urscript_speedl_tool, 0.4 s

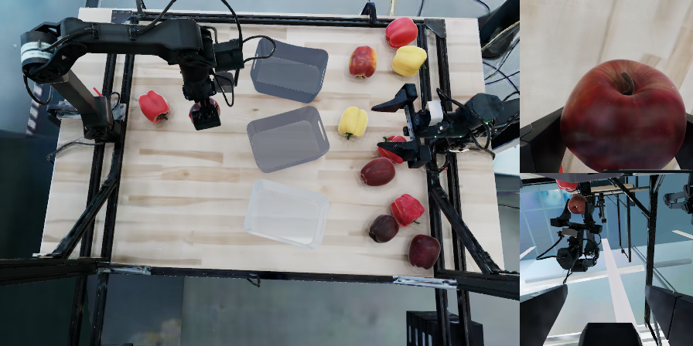R 258 741 267, -99 -9 -5, 6 -10 -99, 80. L -140 827 337, 0 97 -22, 25 -22 -94, 59. Camera 959, 0 98 21, 100 0 0

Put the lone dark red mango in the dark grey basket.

speedl(in_tool([0.000, 0.000, 0.000, 0.00, 0.00, 0.00]), a=5) # right
rq_move(0) # right
speedl(in_tool([0.120, -0.069, -0.036, -0.02, 0.22, 0.34]), a=5) # left
rq_move(198) # left
